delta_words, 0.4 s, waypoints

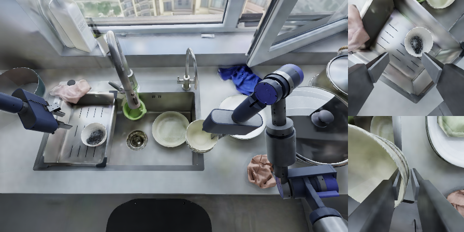R 135 664 221, -20 98 0, 98 20 -1, 16. L -454 665 291, 19 97 16, 61 1 -79, 60. Camera 965, -3 91 42, 100 3 0

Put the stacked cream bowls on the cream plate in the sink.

R left 72 away 18 cw 25 close 16 L right 1 down 5 near 1 tipaway 0 close 1
